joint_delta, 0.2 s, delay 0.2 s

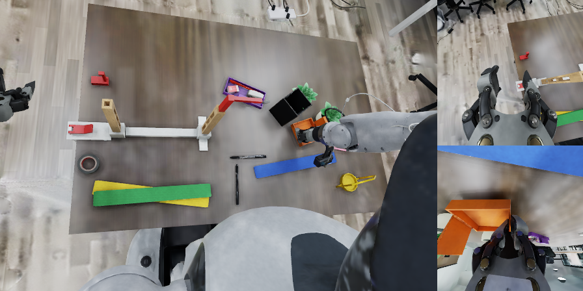R joints -145 63 84 -99 -134 3 2, 397 -357 34, 25 8 -96, -31 95 0, 3. L joints -33 20 35 -108 12 -10 -24, 434 490 270, 82 -16 -56, -19 -98 0, 47. Camera 141 208 875, 24 -26 -94, -6 -96 26

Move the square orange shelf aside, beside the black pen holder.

R475500508516500498508497 L500500500500500500500501
